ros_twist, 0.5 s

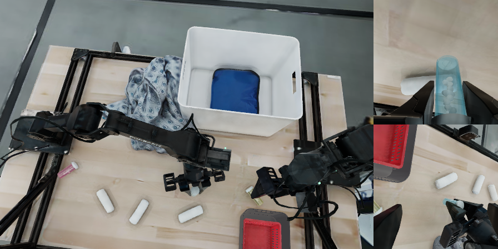R -145 -225 217, -39 51 -77, -14 79 60, 77. L -141 -54 56, -47 -12 -87, 29 -96 -2, 25. Camera -230 -25 873, 36 3 -93, 11 -99 2

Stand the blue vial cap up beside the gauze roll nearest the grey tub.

right_twist: {linear: {x: 0.000, y: 0.000, z: 0.000}, angular: {x: 0.00, y: 0.00, z: 0.00}}
right_gripper: {position: 0.078}
left_twist: {linear: {x: -0.001, y: 0.000, z: -0.028}, angular: {x: 0.00, y: 0.00, z: 0.00}}
left_gripper: {position: 0.012}
